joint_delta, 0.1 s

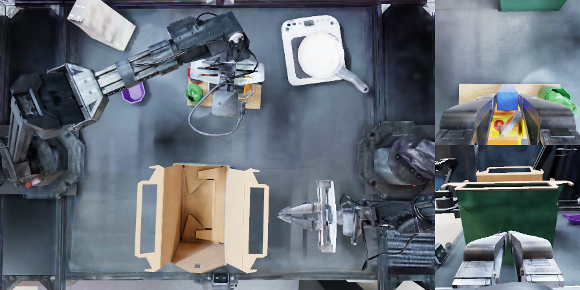R joints 46 -2 69 49 -74 -16, -121 -135 159, 0 100 -3, 100 0 -2, 0. L joints 26 38 -35 -18 95 117, 153 -12 122, -34 1 -94, 5 100 0, 22. Camera 2 4 852, 4 1 -100, 0 -100 -1

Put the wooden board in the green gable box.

L500500500500500500478
